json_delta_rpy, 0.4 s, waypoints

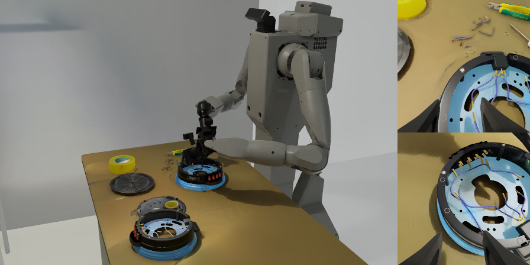R 367 -33 134, 13 72 -68, 98 -20 -2, 42. L 518 75 122, 20 -77 -61, -96 -27 1, 42. Camera 1059 1696 882, -33 -88 -34, -94 35 0

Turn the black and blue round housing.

{"right": {"position": {"x": -15.0, "y": 38.5, "z": -15.3}, "rotation": {"roll": -10.3, "pitch": 1.4, "yaw": 25.8}}, "left": {"position": {"x": 23.7, "y": -22.7, "z": -8.1}, "rotation": {"roll": 7.2, "pitch": 1.2, "yaw": -22.9}}}
